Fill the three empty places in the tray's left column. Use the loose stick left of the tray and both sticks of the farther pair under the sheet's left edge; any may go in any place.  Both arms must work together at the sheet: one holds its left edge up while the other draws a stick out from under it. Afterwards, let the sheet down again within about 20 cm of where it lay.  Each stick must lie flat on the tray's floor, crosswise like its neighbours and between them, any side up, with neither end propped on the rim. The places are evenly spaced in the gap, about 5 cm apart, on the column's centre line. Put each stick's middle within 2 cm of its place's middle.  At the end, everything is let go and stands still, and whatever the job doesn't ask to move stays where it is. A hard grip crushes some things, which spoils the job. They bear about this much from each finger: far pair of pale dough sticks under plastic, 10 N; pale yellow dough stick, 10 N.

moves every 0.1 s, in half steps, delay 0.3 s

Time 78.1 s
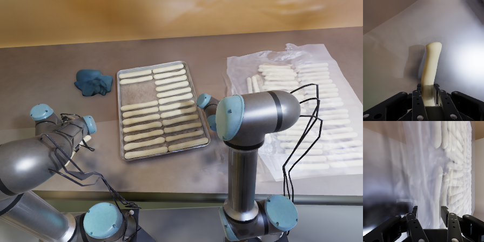C556 R584752417579561500561421500049 L358749379500600499588500453026

R530466500500500476500 L603464675500538500500
R520448500500500472500 L610476685500542500500
R512436499500500470500 L614480689500542500500
R506428500500500470500 L605484673500538500500
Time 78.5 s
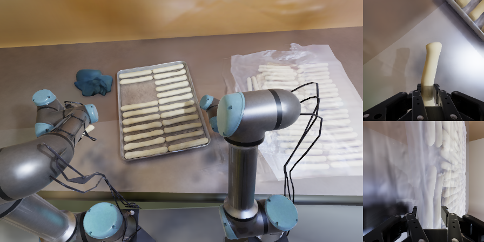C556 R590751417583556500556417500049 L364739391500600500584500445026

R504426500500500472500 L594488656500534498500
R502436500502500478500 L573490620500526498500
R502448502501500482500 L555494591500520498500
R502464502501500490500 L538496559500514500500
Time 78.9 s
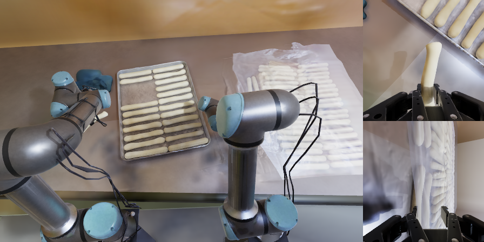C556 R592745417589546500546411501049 L377736413500600500573500432026

R502478502500500494500 L523496536500508500500
R500486500 L515498519
R500492500 L507498511
R500494500 L504498506
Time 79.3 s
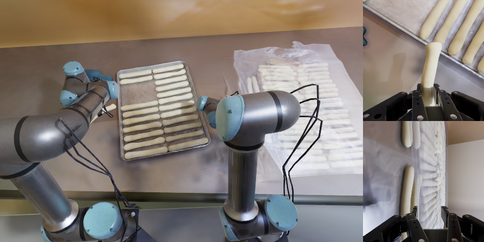C556 R592739417592539500539408501049 L384736424500600499567499426026

R500496500 L504498504
L502498504
hold
hold
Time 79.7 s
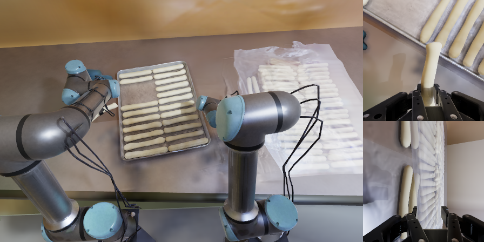C556 R592738417593538500538407501049 L385735426500600499566499425026

hold
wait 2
R494490500500500496460 L509502515500504500500
R488478501501500492460 L518502531500508500500
R492448501501500492460 L539504569500516500500
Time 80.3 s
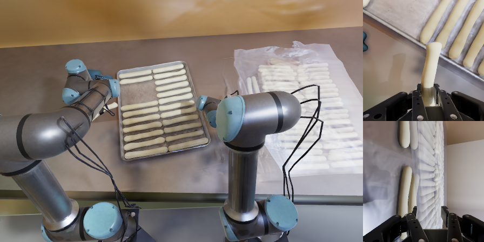C556 R592737417593538500538407500049 L385735427500600500566500425026

R498422502500498494490 L558506601500522500500
R514378503500498496464 L579508639500530500500
R526342502500500498480 L595510666500536500500
R542314503500500504490 L606510685500540500500
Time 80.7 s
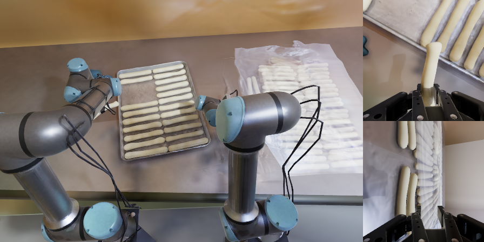C556 R591734417593536500536407500028 L387735430500600500563500423026

R554296502499500510490 L611512695500542500500
R564288501499500518494 L615512700500544500500
R572286502500500524495 L617512702500544500500
R582288502500500528500 L613512695500544500500
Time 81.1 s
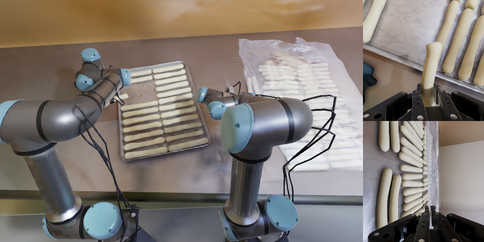C556 R594717417594535501535406500005 L398736449500600500552500415026

R590290503499500532500 L610512689500542500500
R598292502499500534500 L594528660500536500500
R606296502499500536498 L580544635500530500500
R612302503501500536498 L555570593500520500500
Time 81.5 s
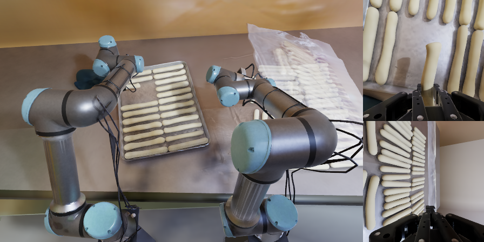C556 R602692418590543500543410500002 L411738473500600500536500407026

R616310503501500536498 L536590559500514500500
R608332502501500532497 L519592534500508500500
R600352502500500528498 L511588517
R580386502500500522498 L505572508
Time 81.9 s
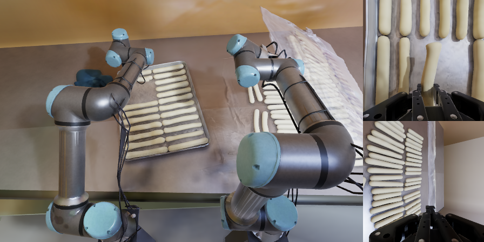C556 R614667419583556500556417501002 L421742490500600500523500403026

R562416501501500516498 L502558502
R540446501499500510498 L500542500
R524468500500500506498 L500526498
R512484499 L500516498
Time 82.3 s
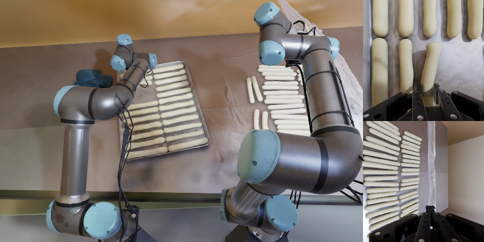C556 R626649419576565500565424500002 L423752493500600500521500402026

R506494500 L500510498
R504500500 L500506498
L500506498
L500504498
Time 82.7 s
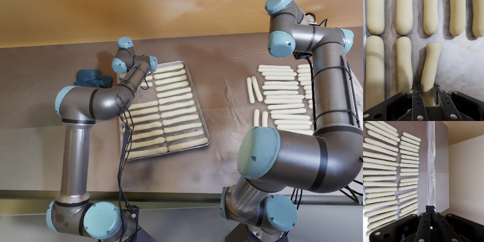C556 R630644419574568500568426500002 L423756494500600500521500402026

hold
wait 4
L500492500500500500507
L500482500500500500507
L500456500500500500507
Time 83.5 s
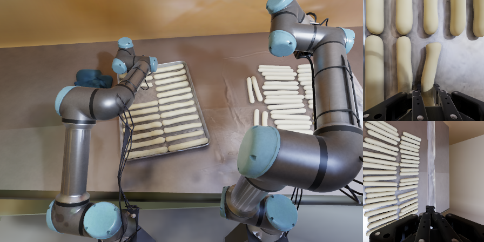C556 R630644419573568500568427500002 L423756493500600500520500402026

L500430500500500500507
L512394503502498498500
L524370502
L568382497502486494500
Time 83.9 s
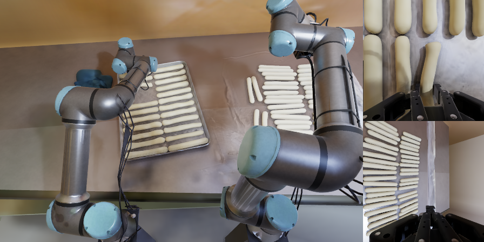C556 R630644419573568500568427500002 L423756493500600499520499402033

L609398492505474488500
L655420488507464485500
L692438485508456481500
L714450483508452479500
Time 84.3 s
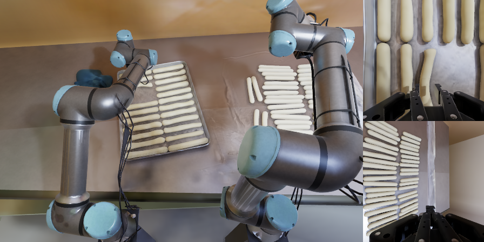C556 R630644419573568500568427500002 L426744493501600499522499403033

L728458480508448477500
L734460478510448477500
L738462479510446477500
L739466477510446477500
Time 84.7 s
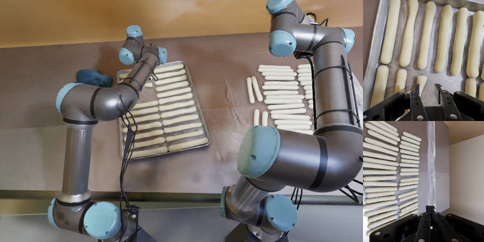C556 R630644419573568500568427500002 L447737491507600503538500408033

L741468477508446477500
L739474475508446475500
L741478473508448475500
L739482473510448475500
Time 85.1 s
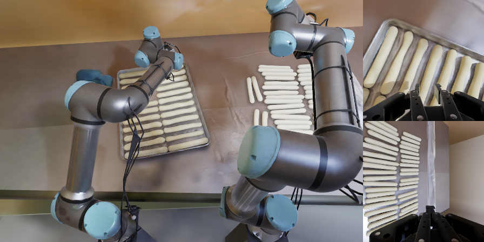C556 R630644419573568500568427500002 L475734489515598509558498418033

L739486471510448475500
L739492469510446477500
L739502469508446477500
L737510466508446477500
